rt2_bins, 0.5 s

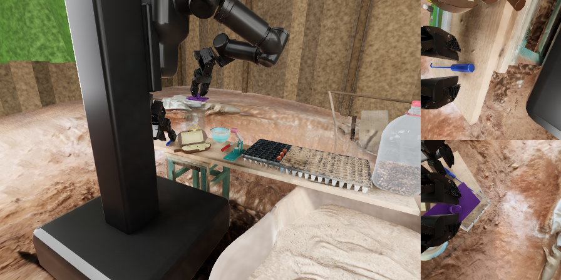R 349 49 285, 41 50 -76, 78 -63 0, 18. L 228 180 31, 54 21 -82, -36 93 1, 31. Camera -701 -649 447, 82 48 -32, 51 -86 0

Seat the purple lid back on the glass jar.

0 128 128 128 128 128 128 255 126 127 139 128 128 128 156
